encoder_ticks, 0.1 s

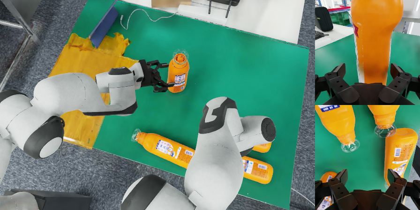R joints -26 11 0 -136 36 135 6, 455 -399 171, 11 41 -90, -96 27 1, 76. L joints -25 54 -4 -86 -128 141 107, 685 -205 127, 47 -82 -32, -87 -50 -1, 85. Camera 169 -266 1223, 32 7 -95, 23 -97 0
1751,2174,2045,504,2461,3583,2111,76,1765,2667,1998,1068,586,3655,3261,85

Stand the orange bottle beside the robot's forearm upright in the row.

1774,2162,2031,459,2366,3670,2142,76,1798,2552,1995,907,586,3624,3284,85
